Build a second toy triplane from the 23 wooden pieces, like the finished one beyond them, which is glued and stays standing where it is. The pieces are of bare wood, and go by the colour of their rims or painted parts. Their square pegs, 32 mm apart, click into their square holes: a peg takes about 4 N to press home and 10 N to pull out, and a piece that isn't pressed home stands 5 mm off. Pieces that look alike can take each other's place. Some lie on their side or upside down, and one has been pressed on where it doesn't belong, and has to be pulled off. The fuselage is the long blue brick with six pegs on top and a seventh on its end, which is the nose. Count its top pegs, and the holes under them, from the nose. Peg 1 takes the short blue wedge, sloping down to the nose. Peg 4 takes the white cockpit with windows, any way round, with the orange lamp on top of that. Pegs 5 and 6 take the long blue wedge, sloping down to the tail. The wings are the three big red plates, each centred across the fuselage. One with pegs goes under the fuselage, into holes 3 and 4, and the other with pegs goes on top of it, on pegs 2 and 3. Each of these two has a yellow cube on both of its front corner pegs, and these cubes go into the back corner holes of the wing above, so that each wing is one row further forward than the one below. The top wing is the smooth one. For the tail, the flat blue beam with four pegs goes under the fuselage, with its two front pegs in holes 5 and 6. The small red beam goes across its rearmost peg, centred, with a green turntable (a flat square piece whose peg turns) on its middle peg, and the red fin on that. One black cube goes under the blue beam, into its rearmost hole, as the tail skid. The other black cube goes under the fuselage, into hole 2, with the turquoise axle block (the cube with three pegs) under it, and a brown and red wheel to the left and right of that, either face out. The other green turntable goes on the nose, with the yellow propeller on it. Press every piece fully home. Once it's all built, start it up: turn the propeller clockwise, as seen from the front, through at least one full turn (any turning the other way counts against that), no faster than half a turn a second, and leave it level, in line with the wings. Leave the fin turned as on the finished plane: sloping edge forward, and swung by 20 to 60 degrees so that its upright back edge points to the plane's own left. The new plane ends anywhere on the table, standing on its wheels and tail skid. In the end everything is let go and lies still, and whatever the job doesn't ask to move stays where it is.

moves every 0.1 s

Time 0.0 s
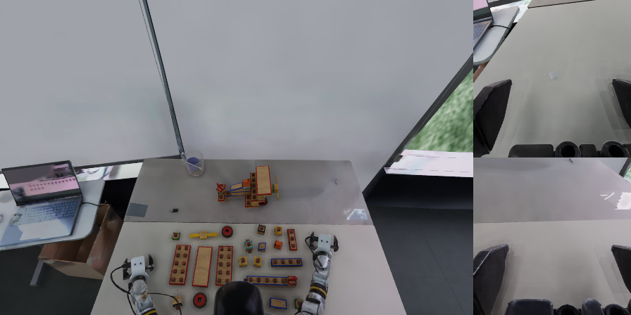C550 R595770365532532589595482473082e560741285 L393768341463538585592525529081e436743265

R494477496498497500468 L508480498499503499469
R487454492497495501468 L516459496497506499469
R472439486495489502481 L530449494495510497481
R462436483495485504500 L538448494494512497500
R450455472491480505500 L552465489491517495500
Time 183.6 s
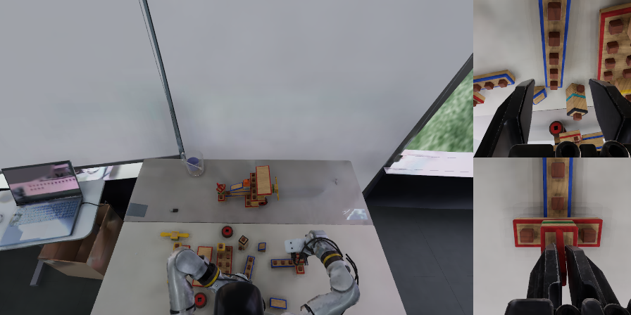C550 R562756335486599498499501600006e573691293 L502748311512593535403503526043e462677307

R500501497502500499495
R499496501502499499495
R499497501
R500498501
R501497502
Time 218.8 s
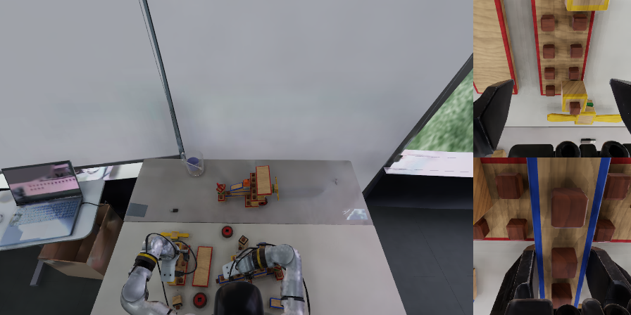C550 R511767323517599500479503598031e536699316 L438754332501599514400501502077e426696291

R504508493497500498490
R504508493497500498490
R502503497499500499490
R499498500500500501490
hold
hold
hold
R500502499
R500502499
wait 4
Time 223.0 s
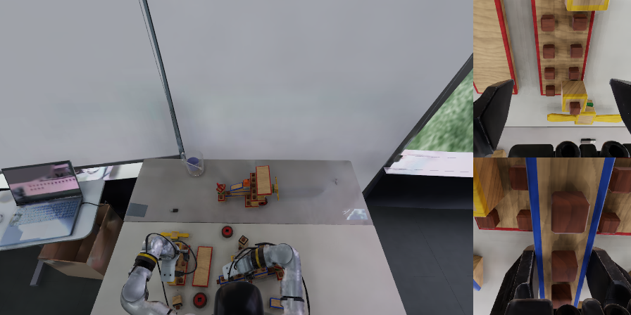C550 R512765322521598499478506597031e535697316 L438754332501599514400501502077e426696291

R500498502
R500498502
R500499502
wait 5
R500500500501500500490
R499500501502500500490
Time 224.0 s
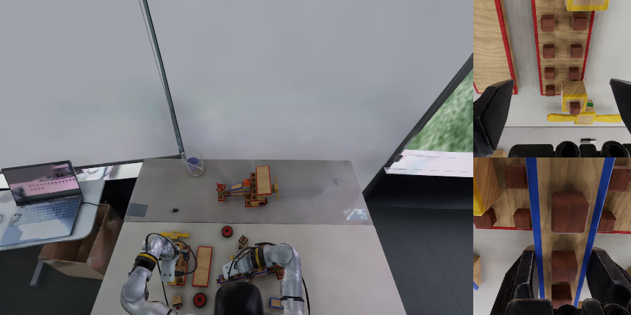C550 R512765323521598500478505597031e535697316 L438754332501599514400501502077e426696291

hold
R498500499
R498500498
R499500498
R500501498
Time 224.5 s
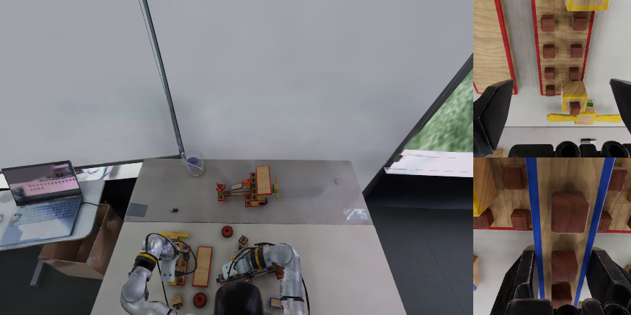C550 R512764323521598502477503597031e535697316 L438754332501599514400501502077e426696291

R500502499
R500503499
R500503500
R501502500
hold
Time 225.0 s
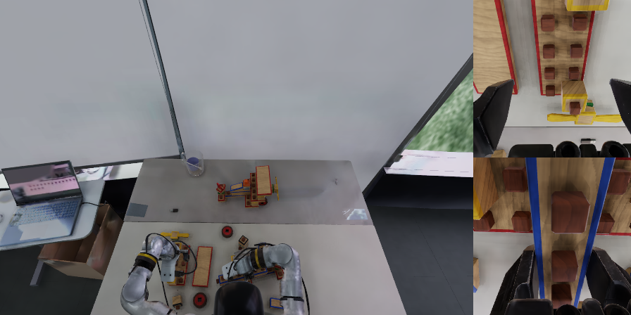C550 R512765323521598501477503597031e535697316 L438754332501599514400501502077e426696291

R501502500e497497500
R501502499e496496500
R502502499
R502502499
R502502499
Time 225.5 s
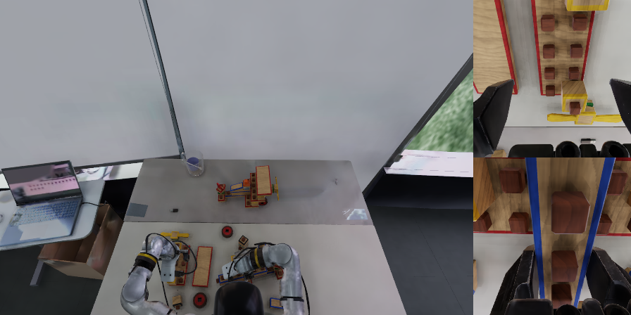C550 R512765323520598502477502597031e534696316 L438754332501599514400501502077e426696291

R501501499
hold
hold
hold
hold
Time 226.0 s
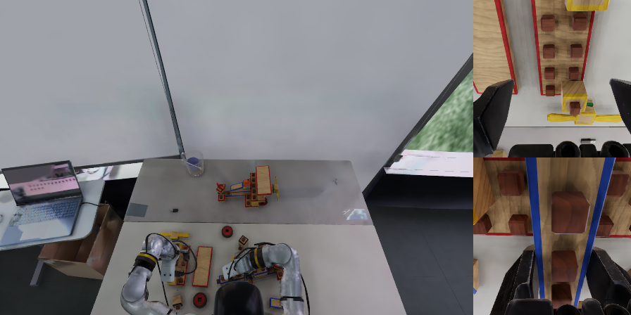C550 R512766322521598501478504597031e534696316 L438754332501599514400501502077e426696291

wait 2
R501503499500500499490
R502507496499499499490
R504510495498499499490
R504511494497499499490
R505512493497499498490
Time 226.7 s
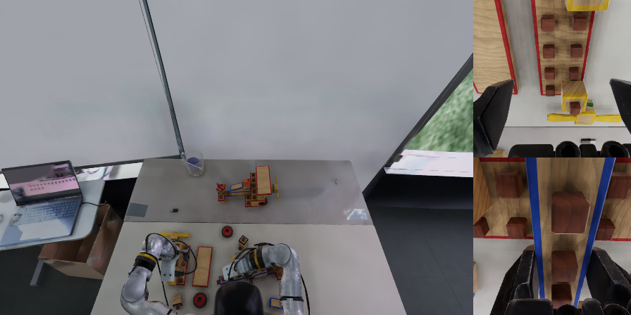C550 R512767322521598501477504597031e534697316 L438754332501599514400501502077e426696291

R505510493497499498490
R505508494497499498490
R504508493
R504508494
R501503497499500500490
R499498500501500501490
hold
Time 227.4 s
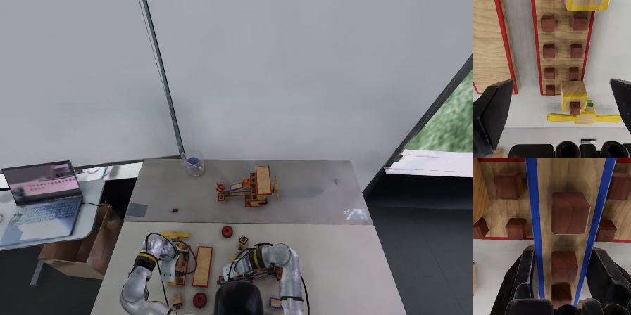C550 R512767322521598502477503597031e534697316 L438754332501599514400501502077e426696291

hold
hold
R501502499
R500502499
R500502499
R501502499
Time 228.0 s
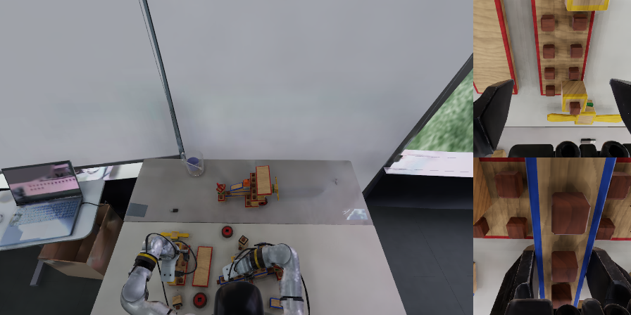C550 R512767322521598502477503597031e534697316 L438754332501599514400501502077e426696291

hold
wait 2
R501503497498499499490
R502505495498499498490
R504507494497499497490
R505508492497499497490
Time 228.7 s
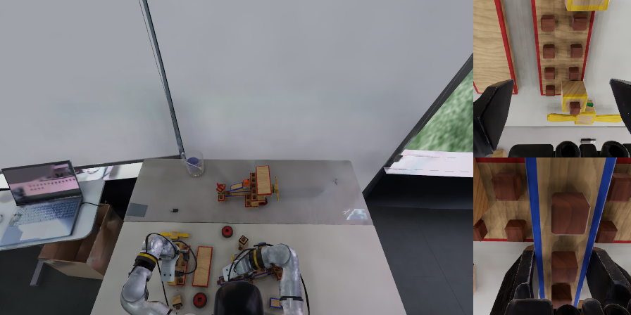C550 R512768322522598502476503597031e534698316 L438754332501599514400501502077e426696291

R504507493496500497490
R503506493495500498490
R503505493496500498490
R503505493497499498490
R503505493
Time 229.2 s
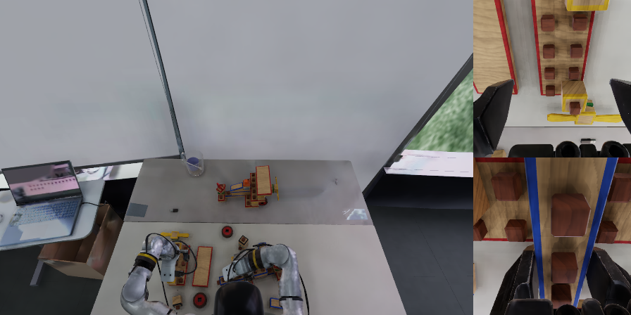C550 R512768322523597502476503597031e533698316 L438754332501599514400501502077e426696291

R503505493499500498490
R502506493499500500490
R503506493499500501490
R502506493497500502490
R502506493496500502490
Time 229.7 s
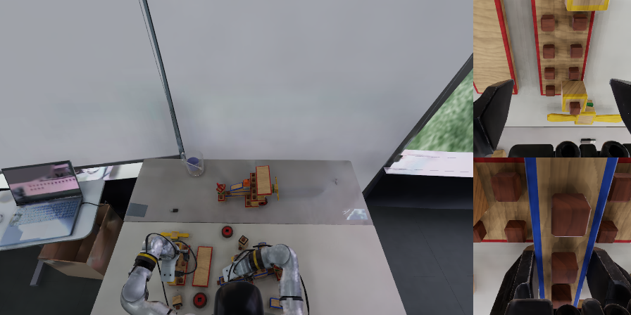C550 R512768322522597504476501597031e533699316 L438754332501599514400501502077e426696291

R502506493494500501490
R502506494494500500490
R502505493494499498490
R502505493495499497490
R503505493497500498490
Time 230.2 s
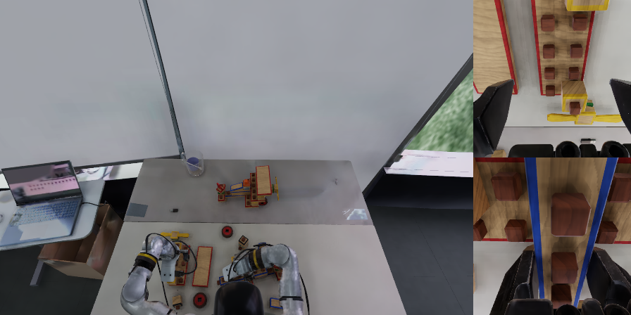C550 R512768322522597502476503597031e533698316 L438754332501599514400501502077e426696291

R502505493
R500501497500500501490
R499496500501500501490
R499497500
R499497500
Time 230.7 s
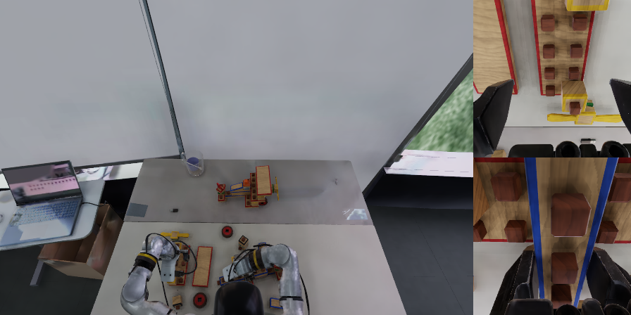C550 R513768322522597503476502597031e533698316 L438754332501599514400501502077e426696291

R499497500
R499497500
R499497500
R499497500
R499498500
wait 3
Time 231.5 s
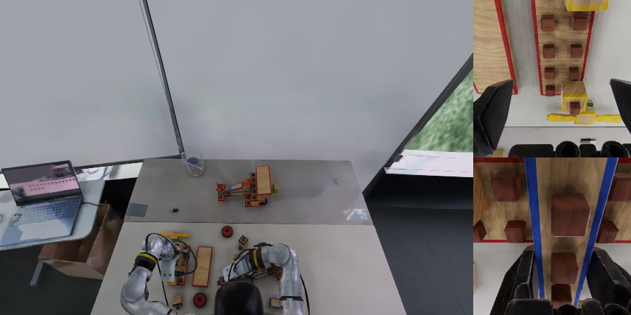C550 R513768322522597502476503597031e534698316 L438754332501599514400501502077e426696291

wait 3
R500501500
R500503499499500500490
R500503499499500500514
R501503499499500500509
R501503499499499499506
R502503500
